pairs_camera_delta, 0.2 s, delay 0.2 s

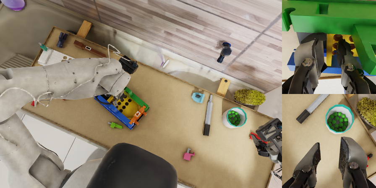R 382 132 843, -35 -38 85, 83 -54 10, 27. L -101 -2 994, -4 20 98, 79 60 -9, 14. Camera 1060, 0 -21 -98

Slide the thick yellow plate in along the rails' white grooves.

R: position x=+0 y=+0 z=+0 rotation rx=-0.1 ry=+0.0 rz=+0.0 grip=+1 | L: position x=+0 y=-6 z=-29 rotation rx=-0.3 ry=+0.3 rz=+0.0 grip=+2
